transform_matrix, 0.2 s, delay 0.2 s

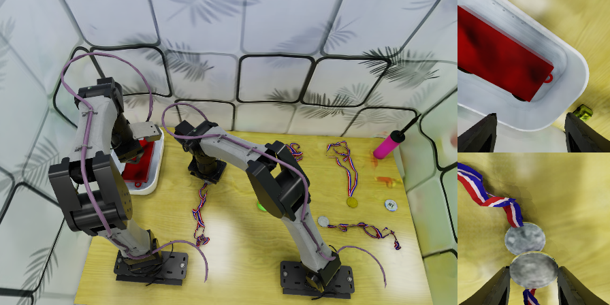R 268 98 41, -3 -2 -100, -33 -94 3, 35. L 278 319 159, -1 0 -100, -82 -57 1, 52. Camera -96 20 879, 49 2 -87, 7 -100 2
right matrix: 0.945 -0.326 -0.031 0.268 -0.327 -0.945 -0.023 0.098 -0.022 0.032 -0.999 0.041; gripper: 0.035
left matrix: 0.570 -0.822 -0.010 0.278 -0.822 -0.570 -0.004 0.319 -0.002 0.010 -1.000 0.159; gripper: 0.052

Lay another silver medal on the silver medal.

right matrix: 0.937 -0.348 -0.009 0.274 -0.348 -0.937 -0.002 0.102 -0.008 0.005 -1.000 0.045; gripper: 0.030
left matrix: 0.569 -0.822 -0.012 0.278 -0.822 -0.569 -0.005 0.319 -0.003 0.012 -1.000 0.159; gripper: 0.053
